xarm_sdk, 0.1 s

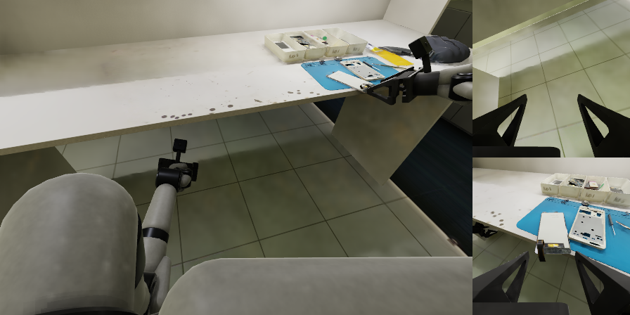R 634 -352 18, 70 57 -43, 63 -78 -1, 81. L 598 275 -290, 75 13 -64, -1 -98 -20, 89. Base. Camera 63 62 317, 69 0 -72, 0 -100 0
right.set_servo_cartesian([633.7, -352.4, 18.2, -178.6, -64.5, 37.5])
right.set_gripper_position(763)
left.set_servo_cartesian([598.0, 275.0, -290.1, -162.9, -47.6, -13.3])
left.set_gripper_position(842)
base.move(0.0, 0.0, 0.0)

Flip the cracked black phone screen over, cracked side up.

right.set_servo_cartesian([639.4, -350.2, 17.3, -179.7, -64.8, 38.5])
right.set_gripper_position(757)
left.set_servo_cartesian([598.0, 274.9, -290.2, -162.9, -47.6, -13.2])
